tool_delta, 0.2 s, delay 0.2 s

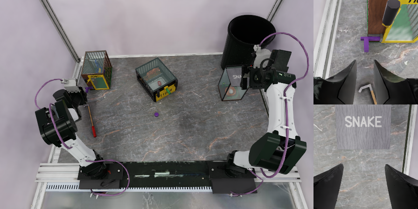R 388 708 512, -1 72 69, 100 -3 5, 69. L -455 871 584, -4 35 94, 100 -1 4, 26. Camera 949, -4 86 50, 100 4 0

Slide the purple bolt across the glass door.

R505499499502502502501
